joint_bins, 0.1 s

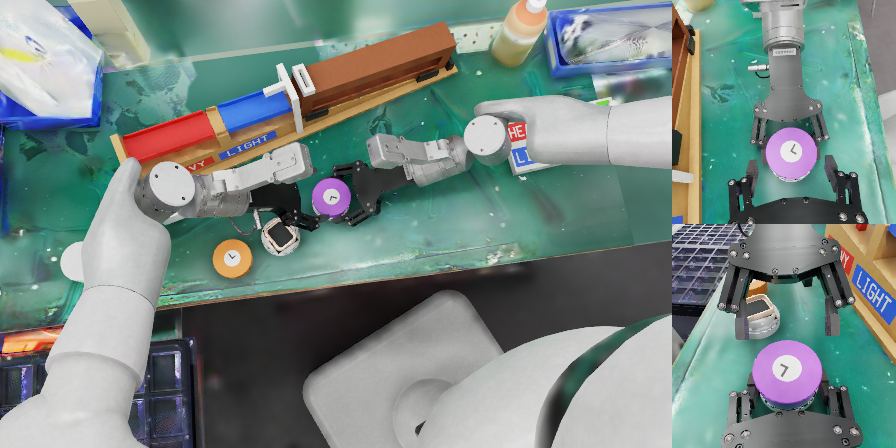R joints 48 47 -92 -85 51 -12 22, 410 -13 14, 27 87 -40, 96 -30 0, 61. L joints -80 29 113 -64 -56 -12 -58, 422 22 66, -22 -73 -65, -96 30 0, 70. Camera 192 124 948, 19 -12 -97, -53 -85 0

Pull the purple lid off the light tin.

128 128 128 128 128 128 128 181 129 127 128 128 128 128 130 255
